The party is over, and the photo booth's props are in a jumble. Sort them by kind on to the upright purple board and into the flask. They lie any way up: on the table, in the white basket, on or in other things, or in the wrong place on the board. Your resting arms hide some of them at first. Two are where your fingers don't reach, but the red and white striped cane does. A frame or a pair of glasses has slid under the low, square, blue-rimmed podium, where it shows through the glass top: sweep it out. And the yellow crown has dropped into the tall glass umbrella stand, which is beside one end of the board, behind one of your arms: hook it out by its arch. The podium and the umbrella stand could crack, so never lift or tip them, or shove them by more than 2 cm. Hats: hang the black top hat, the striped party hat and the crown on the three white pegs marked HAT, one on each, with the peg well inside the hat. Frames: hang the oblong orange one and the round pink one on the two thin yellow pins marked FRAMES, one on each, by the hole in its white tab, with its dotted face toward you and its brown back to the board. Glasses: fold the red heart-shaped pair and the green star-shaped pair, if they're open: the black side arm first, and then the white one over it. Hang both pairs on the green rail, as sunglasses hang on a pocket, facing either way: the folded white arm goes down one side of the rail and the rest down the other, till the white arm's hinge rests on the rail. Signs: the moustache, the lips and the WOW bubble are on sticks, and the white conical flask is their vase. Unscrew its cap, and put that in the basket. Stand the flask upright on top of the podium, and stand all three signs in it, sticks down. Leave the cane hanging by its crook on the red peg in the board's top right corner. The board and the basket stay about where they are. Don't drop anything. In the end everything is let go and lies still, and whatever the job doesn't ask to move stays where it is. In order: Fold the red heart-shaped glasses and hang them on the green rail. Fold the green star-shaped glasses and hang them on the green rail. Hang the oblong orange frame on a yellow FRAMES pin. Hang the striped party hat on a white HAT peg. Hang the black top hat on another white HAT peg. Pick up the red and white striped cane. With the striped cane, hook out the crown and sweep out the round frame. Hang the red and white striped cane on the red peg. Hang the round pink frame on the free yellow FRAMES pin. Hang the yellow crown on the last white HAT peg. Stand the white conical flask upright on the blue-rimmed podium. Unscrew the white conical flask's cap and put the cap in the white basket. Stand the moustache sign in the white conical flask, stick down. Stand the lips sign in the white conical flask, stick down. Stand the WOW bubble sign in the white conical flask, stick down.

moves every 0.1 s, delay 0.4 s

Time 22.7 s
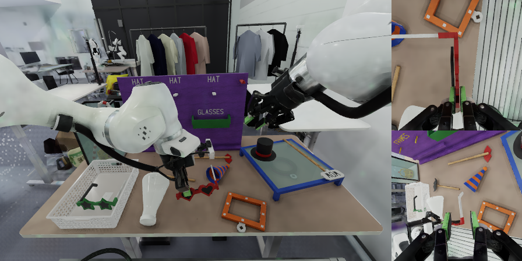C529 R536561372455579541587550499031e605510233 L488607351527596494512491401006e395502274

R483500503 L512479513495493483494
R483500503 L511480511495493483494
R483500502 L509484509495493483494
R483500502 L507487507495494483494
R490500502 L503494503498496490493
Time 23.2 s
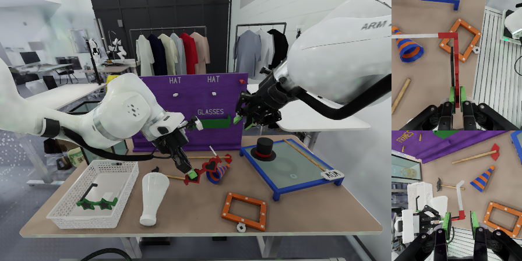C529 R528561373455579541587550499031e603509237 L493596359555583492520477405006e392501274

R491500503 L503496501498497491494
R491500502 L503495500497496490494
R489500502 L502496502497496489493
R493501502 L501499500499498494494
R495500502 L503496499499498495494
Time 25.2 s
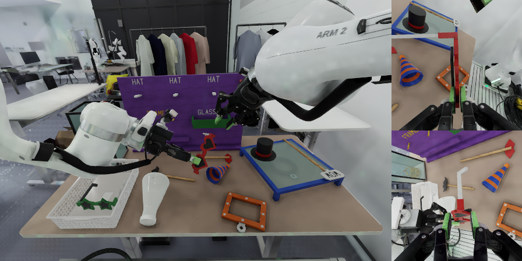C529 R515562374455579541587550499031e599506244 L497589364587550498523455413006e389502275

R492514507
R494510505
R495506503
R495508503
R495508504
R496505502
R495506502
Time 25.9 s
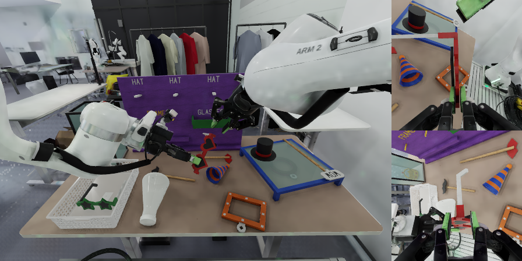C529 R512567377455579541586550498031e597505248 L497589363587550498523455413006e389502275

R496506503
R496506503
R496505503
R496505502
R498502501
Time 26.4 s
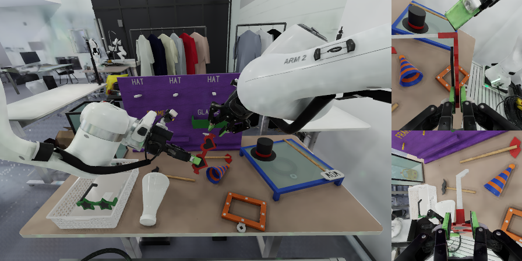C529 R510571379455579541586550498031e596504251 L497589363587550498523455413006e389502275

hold
hold
hold
R500500499500500500468
R500500499500500500468
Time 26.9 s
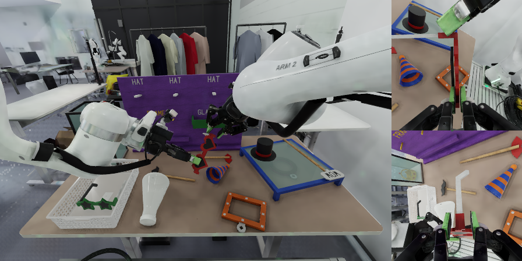C529 R509573380455579541586550498031e595503253 L497589363587550498523455413006e389502275

R500500499500500500470
R500500500500500500480
R500500500500500500484
R500500500500500500484
R500500500500500500484
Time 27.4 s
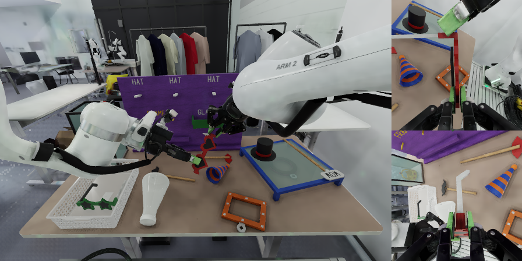C529 R509573380455579541586551498015e595503253 L497589363587550498523455413006e389502275

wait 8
L500500501500500500518
L500500501500500500518
L500500500500500500517
L501501499500500501508
hold
hold
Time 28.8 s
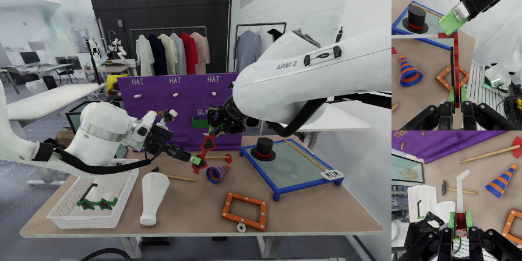C529 R509573380455579541586551498015e595503253 L497588364587550498523455414016e389502275

hold
hold
hold
hold
hold
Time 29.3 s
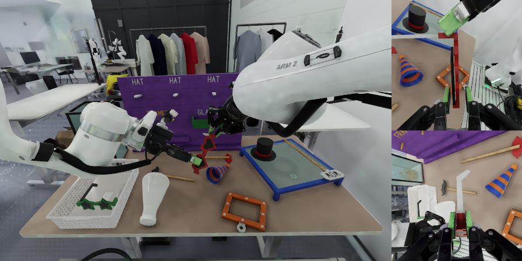C529 R509573380455579541586551498015e595503253 L497589363586550498524456414024e389502275

L489492503
L478484506500501499500
L485480517499502498475
L501486525498504498475
L515492529498504498479
L514491531497504498489
L510487529498503497500
L512487531498504498500
L510494521498503499500
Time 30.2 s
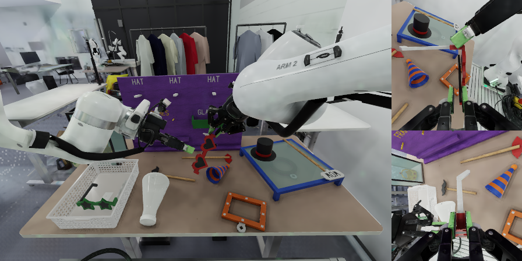C529 R509573380455579541586551498015e595503253 L494582373587548494519454413002e390502278

L510493522498503498500
L510489525498503497500
L514487533498504497500
L510494522499503499500
L516501511499501499500
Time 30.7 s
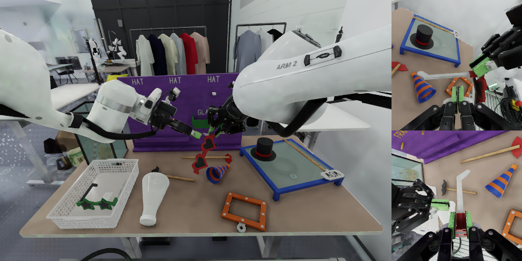C529 R509573380455579541586551498015e595503253 L499577386588545488513450414000e400505292

L521505507499501499500
L515516504
L502524500
L486523487
L485520482
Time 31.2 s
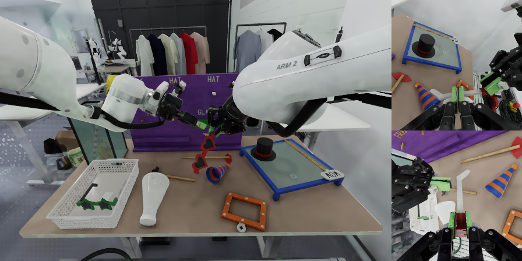C529 R509573380455579541586551498015e595503253 L507575396589542483509448415000e406508300

L488517476
L491513475
L495506482
L497503485
L499502486
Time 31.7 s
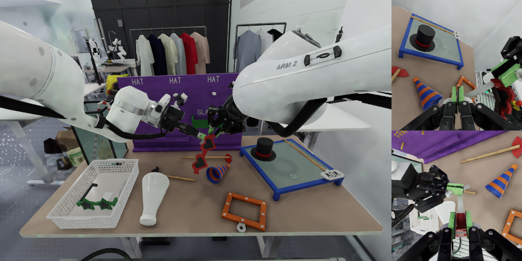C529 R509573380455579541586551498015e595503253 L503587390589542482508447415000e406508301

L499501484
L499500487
L499500491
L500500492
L501498492
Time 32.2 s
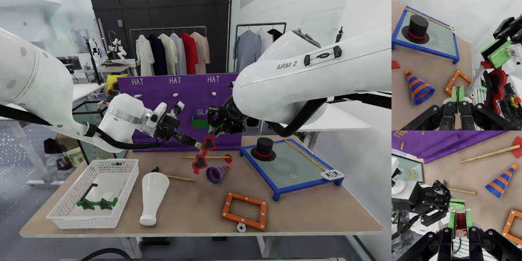C529 R509573380455579541586551498015e595503253 L502589382589542482508448415000e403506296

L501498492
L500498492
L500499493
L500499496
hold
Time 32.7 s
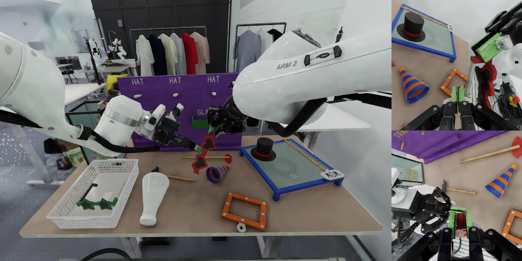C529 R509573380455579541586551498015e595503253 L502589378589542482508448415000e401505293

hold
hold
L488498508
L476496516
L475495516
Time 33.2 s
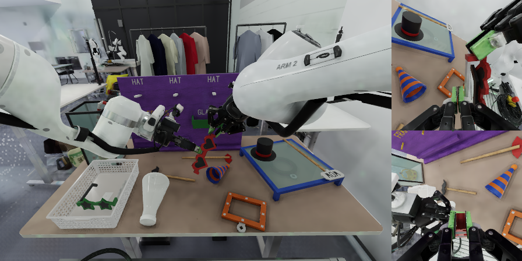C529 R509573380455579541586551498015e595503253 L502589376589542483508448415000e400504292

L476500514500501500530
L476506515501501501530
L472506516501501501526
R498494508502501498490 L471505504503503503517
R497488516504501496490 L471507493505503505508
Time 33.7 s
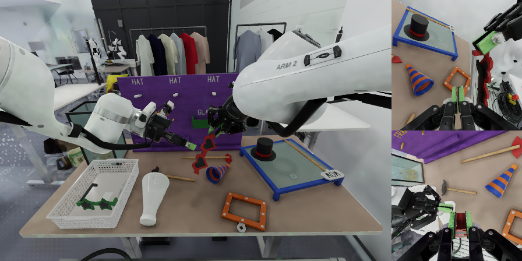C529 R509573380455579541586551498015e595503253 L493588382589542483508448415003e399505292

R496485520504501494490 L466509488505503505500
R498492512502501496490 L476505492503501503500
R498492511502501496490 L478506493502502503500
R498489514504501495490 L475507492504503505500
R496485520505502494490 L463509490505503506500
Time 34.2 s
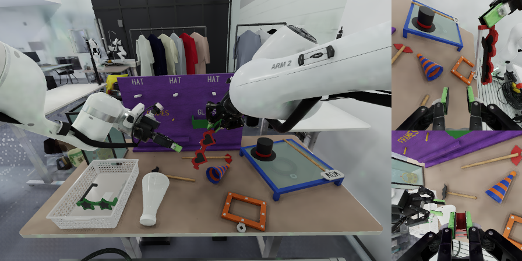C529 R508569385458579545588547500015e593503255 L477592383586548483508454411029e396504292

R498492513502501496490 L476503492503501503500
R498493512502501496490 L479506493503501503500
R498490515504501495490 L474509493504502505500
R496486520505502494490 L464509490505503506500
R497493513502502497490 L476503492503502503500
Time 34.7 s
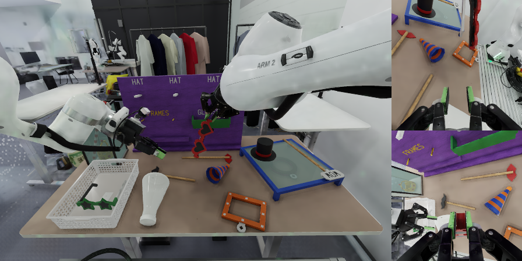C529 R507563392465579551592540500015e589503259 L464594379582555483508460409029e391503286

R499494513502502496490 L479505493503502503500
R498493516504501495490 L474509493504502504500
R495491522505502494490 L463509490505502505500
R497495515503501496490 L477504492503502503500
R498496514503501495490 L479505493503502504500
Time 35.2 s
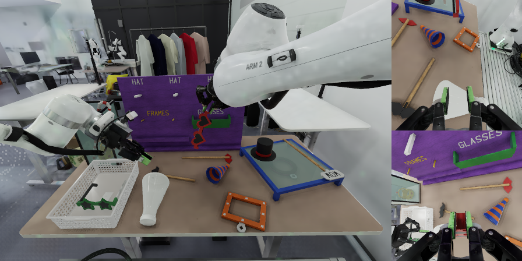C529 R506559399471578556594534501015e586502265 L452598376577562484507467406029e387502280

R498494515504501494490 L474509493504502505500
R496493522505502494490 L463510490505502505500
R497497516503502496490 L477504492503502503500
R498497514503502496490 L479505494503502504500
R497495516504501494490 L474508494504502505500
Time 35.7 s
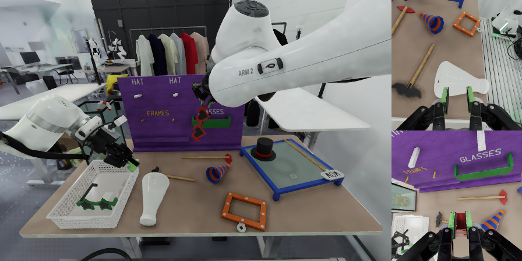C529 R504555408479575562597525502015e584502271 L437603373571569487507474404029e383502275

R496495523506502493490 L463510490505502505500
R498498517503502496490 L477504491503502503500
R498500514504502496490 L479505493503502503500
R498499516505501494490 L473508494504502505500
R495502523506502494490 L463510490505502505500
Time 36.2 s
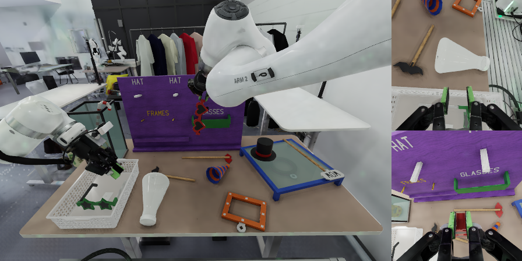C529 R502553418487572568599516501015e584503280 L422606368566575490505482402029e381502269

R497502517503501497490 L478504492503502503500
R497500514503501496490 L480505493503502503500
R497500514504502494490 L473508493504502505500
R495503521505502494490 L465509491505502505500
R497503518504501496490 L477505492503502503500
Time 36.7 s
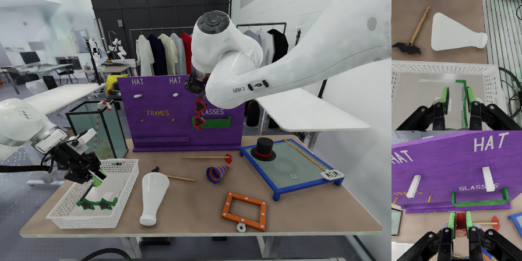C529 R501554427494568573600509500015e584506292 L409609365561579493502489401029e378503262

R499500512504501497490 L484505495502501503500
R498499508503502496490 L484505496502501503500
R497502510503501497490 L482505495502501503500
R499502511502501498490 L486503495502501502500
R500500508502501498490 L490503497
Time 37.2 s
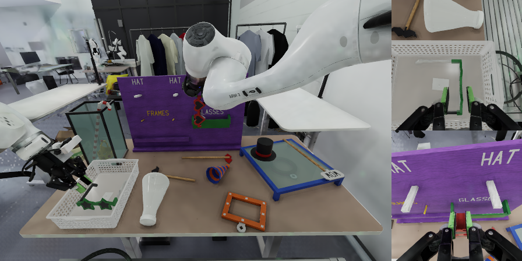C529 R499555434500563578600501499015e583509301 L398612362555584495499495400029e377504258

R499499505 L491503497501501501500
R498499504502501498490 L492502497501501501500
R500500505 L493501498501501502500
R499500505502500498490 L492501497
R499500505 L492502497501500501500
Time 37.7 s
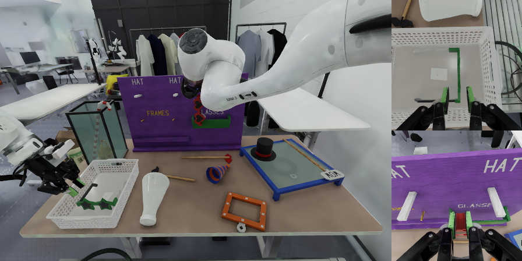C529 R498556438504561580600497498015e582511305 L391614360552585497498498400029e377504256

R500500503 L495502498
R501500501 L498501499
hold
hold
hold
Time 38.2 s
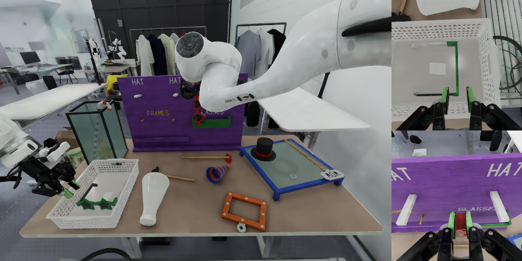C529 R498557440505559581600495498015e581512307 L388615359551586498497499400029e377504255

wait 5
R500500505500501501490
R501501510
R500506509
R500511504
R499514500
R500514500
R501520501
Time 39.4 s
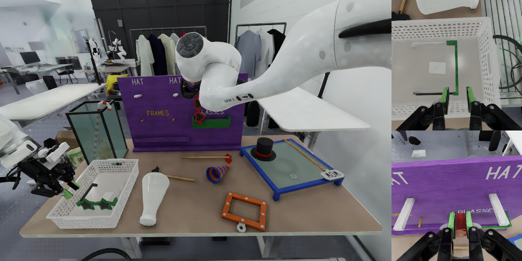C529 R499557443506559581600495496015e581513308 L388615359550586498497499400029e377504255

R500525502
R500528502501500501490
R500527503
R501525501500500502490
R501522501500500503490
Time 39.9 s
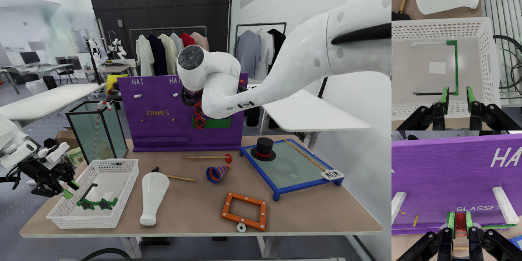C529 R499567443506559581600495496015e581514310 L388615359550586498497499400029e377504255

R501515501
R500512501501500502490
R499511500
R499511501500499502490
R500509501
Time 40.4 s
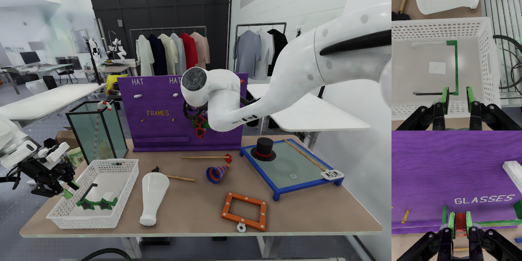C529 R500579443505558581600498496015e580515312 L388615359550586498497499400029e377504255

R500505501
R500506500
R499507500
R499508501
R499505501
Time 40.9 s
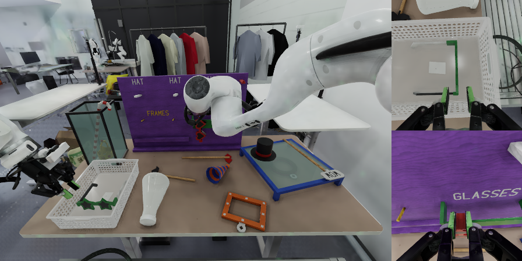C529 R500583443503558581600500496015e581516313 L388615359550586498497499400029e377504255

R499502501
hold
hold
hold
R499500500500500501514
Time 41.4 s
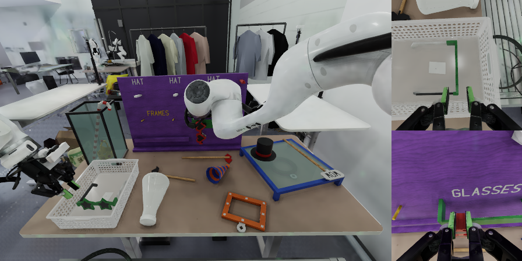C529 R500586443503558581600500496015e580516314 L388615359550586498497499400029e377504255

R499500500500500501514
R499500500500500500514
R500500501500500500507
hold
hold
hold
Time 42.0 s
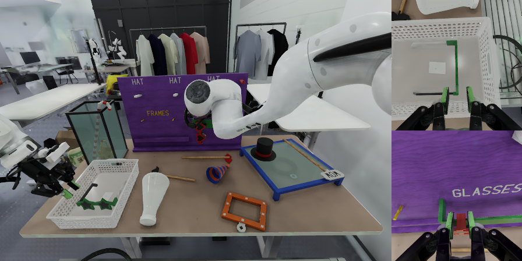C529 R500586443503558581600501496029e580516314 L388615359550586498497499400029e377504255

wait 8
R500494490 L505514500
R499488482 L510527500501500501500
R500486479 L511529501
R502488481 L507518502
R502491484 L503507502
R501490484 L503507501
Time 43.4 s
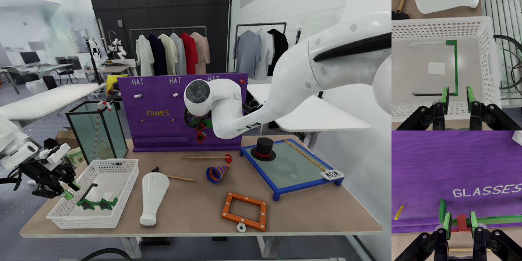C529 R499584440502558581600501496029e581515312 L390620358550587498497499400029e377504256

R500491485 L503508501
R501495489 L502506501
R502496492 L501504501
R502497495 L501503500
R501499497 L502505500
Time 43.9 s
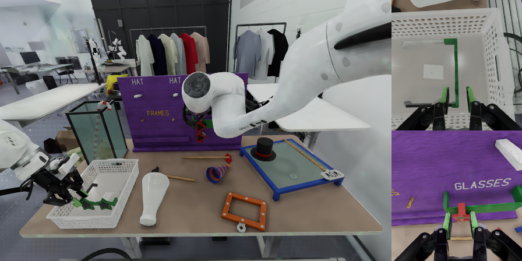C529 R499578432502558581600501496029e581511304 L392626359549587499497500400029e377503261

L503507501
L503508501
L503508501
L501504501
L501502501
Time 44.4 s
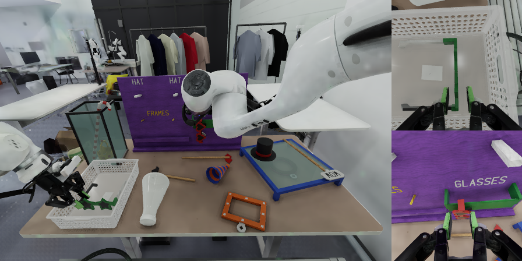C529 R500577430503558581600501496029e581509301 L393628359549587499497500400029e377503262

hold
hold
hold
L500500501500500499470
L499500501500500500470
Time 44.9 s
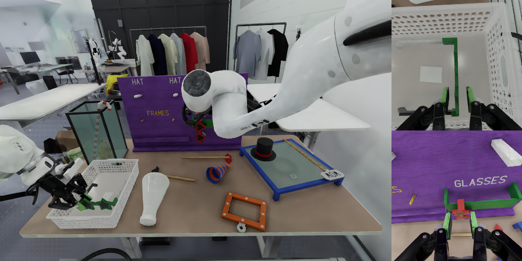C529 R500577430503558581600501496029e582509301 L394630359549587499497500400029e377503264

L499500501500500500474
L500500500500500500484
L500500499500500500492
L500500499500500500493
L500500499500500500493
hold
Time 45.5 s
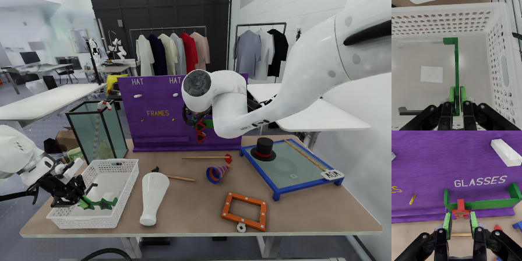C529 R500577430503558581600501496029e582509299 L394630359550587499498500400007e377503263

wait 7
R505498487497500505500 L500485500
R510496474495501509500 L500470500
R510495478497500506500 L500473501
R508497481497500505500 L501475500498499498493
R505500481495500508500 L504475501496498497493
R510497481496500507500 L504469503497498497493
R509495479497501506500 L505468501496497496493
R506499481496501507500 L509470500495496494493
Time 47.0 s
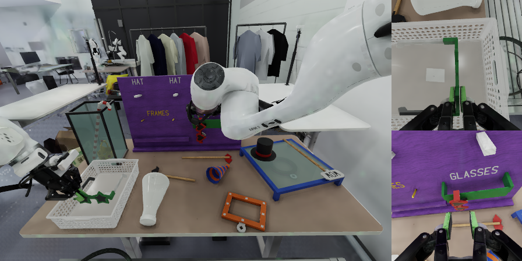C529 R502575422497563578599511495029e584505290 L394621358550586499498500400007e377504256

R508498480495500508500 L511462503494496493493
R506498486497499504500 L507475502496498495493
R505498484497499504500 L511479502496498495493
R506498482496501507500 L518477502495496494493
R510497478496500508500 L520470503495496494493
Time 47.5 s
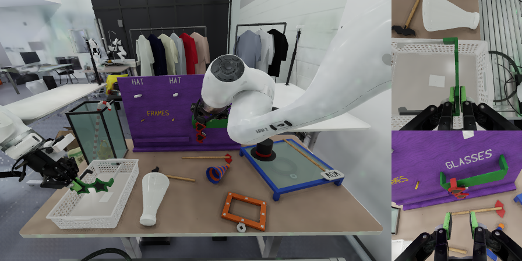C529 R507574412489567573597524492029e585503279 L397604359558581495504491400007e376505252

R509496476496500507500 L524475503496496495493
R507498478496500508500 L530482503497497495493
R508497479496500508500 L534484503497497495493
R508497478496500507500 L534485504497497496493
R507497477495500507500 L533486503497497496493
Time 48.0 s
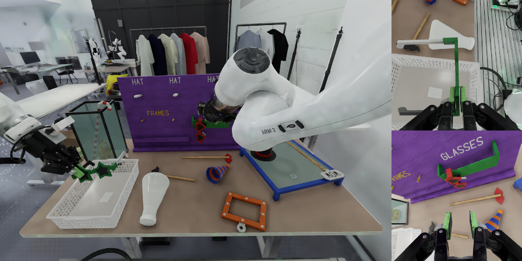C529 R511572402482570569594534490029e588502267 L405592359565575492508483402007e375506251

R507497477495499507500 L536487503497497496493
R505499485497499504500 L523491503498498497493
R505499487497500505500 L522491503498498497493
R504499486496500506500 L528489503498498496493
R506497481496500508500 L538487504497498496493
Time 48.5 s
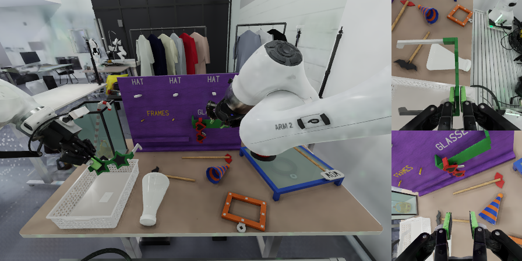C529 R515570391472572564588546487029e595503257 L423586360571570491511476404007e375506251

R505498486498500505500 L524492504498498498493
R503499488497499504500 L522494504498498497493
R503499488496500506500 L529493503498497496493
R505497484495500508500 L540492504497497496493
R503499488497499505500 L524496504498498498493
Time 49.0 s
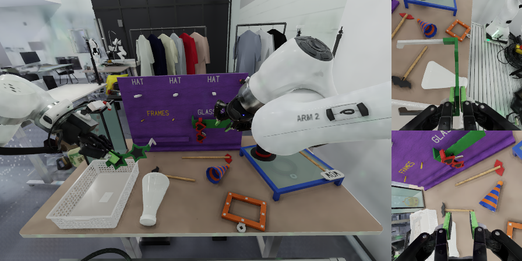C529 R518569384466572560583553484029e603504251 L436582361574566490513471405007e375505252

R502500491497499504500 L521497504498498497493
R502500492496500506500 L528497504497497496493
R503498488496500508500 L541498503497497495493
R502499491498499505500 L525500504499499497493
R500500495498499504500 L521500504498498497493
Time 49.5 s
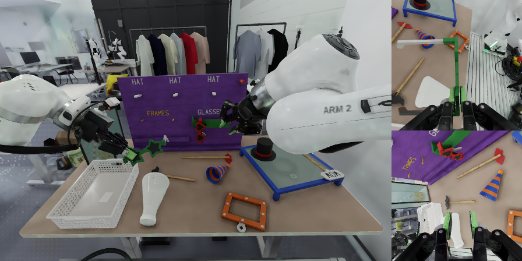C529 R520568379459572556577560480029e610506247 L448579362578562490515467407007e376504256

R499501497496500506500 L527501504497497496493
R500499496495500508500 L540505503497497496493
R501499496497500505500 L527504504498498498493
R500500496498499504500 L523500504498498497493
R499501496497500506500 L528500504497498495493
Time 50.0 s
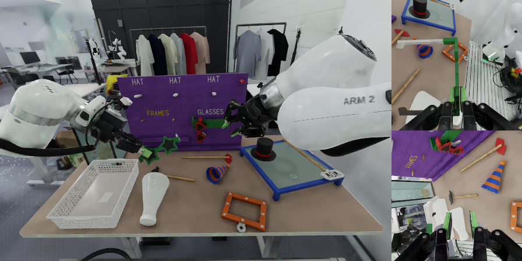C529 R521568375452570552570567475029e616507247 L463579362582557490516461409007e378503260

R499500496496500507500 L537506503497498495493
R500499497497499505500 L526505505498498497493
R499499497498499504500 L518500504499498498493
R499500498498500504500 L517499502499498498493
R499501498498500504500 L520502502499498498493
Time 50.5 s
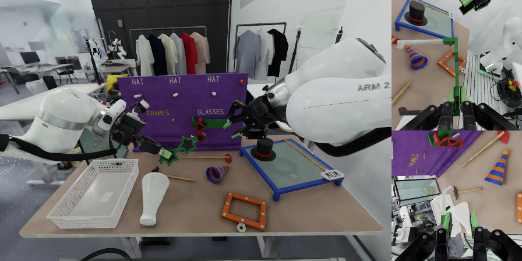C529 R522568374445567549562572471029e621508248 L479583363585551490517455412007e381502266

R499501499498499503500 L517503504499499498493
R499499499 L512500504499499498493
R499499498499500502500 L510499502
R499499498 L510499501499499498493
R499501498499500502500 L509500502
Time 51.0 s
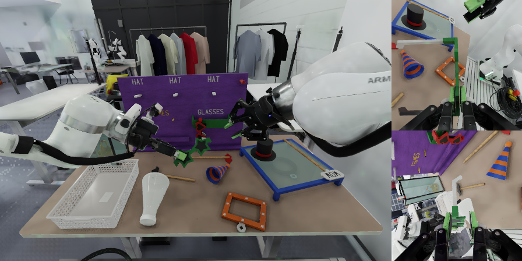C529 R522568373440565546558575468029e624509249 L487584364587549491518453414007e385502271

L509501503
R498500499499499502500 L510500503
L507499502
L504499502
L501499502
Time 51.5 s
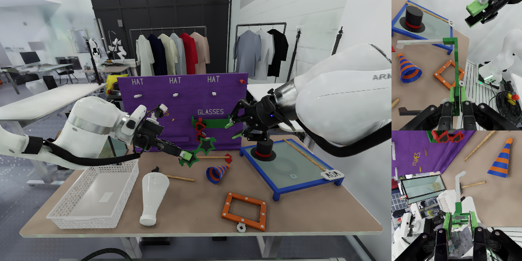C529 R522568372439564546556576467029e626510249 L491585364588547491518451415007e387502274

L501499502
L501499501
L502499501
L501499501
hold
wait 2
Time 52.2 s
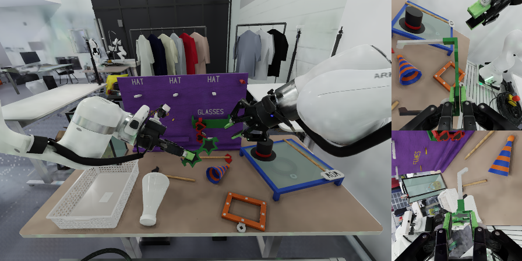C529 R522567372438564545555577467029e626510251 L492585365588547491518451415007e388502275

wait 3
R494507505
R489513509500501501500
R490511509
R492508507
R494505505
R494506505
R494506505
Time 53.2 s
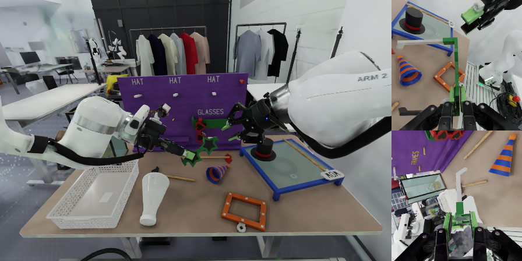C529 R518572375438564545554577466029e625508255 L493584365588547492518451415007e388502275

R496503504
R496504504
R495505504
R495505504
R495504504
